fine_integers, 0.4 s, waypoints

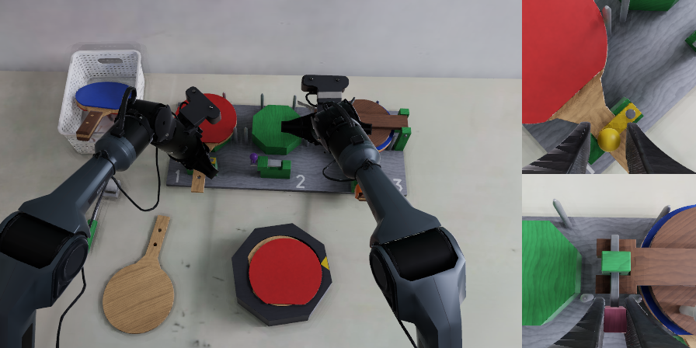R 545 -146 97, 51 0 -86, 0 -100 0, 14. L 486 94 83, 27 -24 -93, -70 -71 -2, 28. Camera -2 -50 946, 46 2 -89, 4 -100 0
54477,-14634,9698,30300,24,8263,1369,48581,9365,8346,27511,-11305,5182,2765

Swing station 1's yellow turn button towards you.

54474,-14624,9702,30292,37,8269,0,47502,8941,8394,27479,-11338,5168,2722
